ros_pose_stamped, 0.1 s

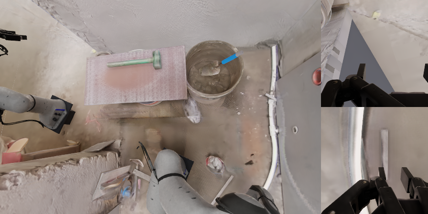R -29 -926 48, -1 0 -100, 35 94 0, 31. L 349 532 501, 49 -1 -87, 0 100 -1, 88. Camera 225 -518 1149, 7 25 -97, 39 -90 -20
right_pose: {position: {x: -0.0293, y: -0.9264, z: 0.0482}, orientation: {x: -0.180, y: -0.984, z: 0.000, w: 0.007}}
right_gripper: {position: 0.0315}
left_pose: {position: {x: 0.3491, y: 0.5318, z: 0.5014}, orientation: {x: 0.000, y: 0.967, z: -0.007, w: 0.254}}
left_gripper: {position: 0.0882}

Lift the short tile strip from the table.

right_pose: {position: {x: -0.0288, y: -0.9327, z: 0.0455}, orientation: {x: -0.177, y: -0.984, z: -0.001, w: 0.001}}
right_gripper: {position: 0.0310}
left_gripper: {position: 0.0888}
